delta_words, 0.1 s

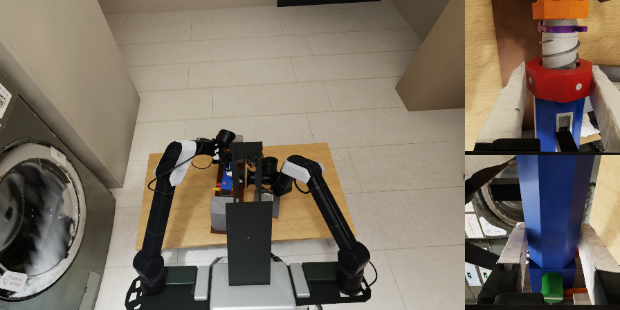R -39 995 554, -100 1 9, 1 100 1, 42. L -45 988 634, 22 90 38, 98 -20 -9, 54. Camera 1439, -2 83 56, 100 3 0

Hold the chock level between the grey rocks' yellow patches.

R right 2 down 5 away 1 tipaway 0 close 42 L left 3 tipnear 1 tipright 10 close 41
